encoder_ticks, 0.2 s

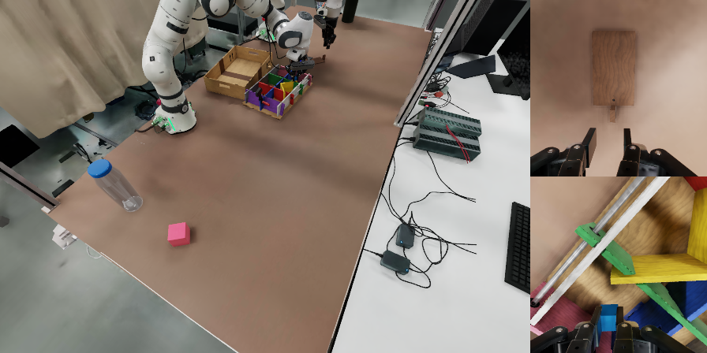R joints 42 37 12 -100 5 139 98, 378 38 66, -13 15 -98, -77 -64 0, 19. L joints -22 2 7 -150 1 153 116, 420 425 91, 0 1 -100, -75 66 1, 33. Camera 852 -1152 858, -30 50 -81, 88 48 -2
2526,2474,2184,911,2108,3633,3168,19,1801,2076,2125,338,2054,3784,3370,33

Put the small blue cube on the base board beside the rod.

2526,2502,2183,912,2104,3659,3159,0,1801,2076,2125,338,2054,3784,3370,34
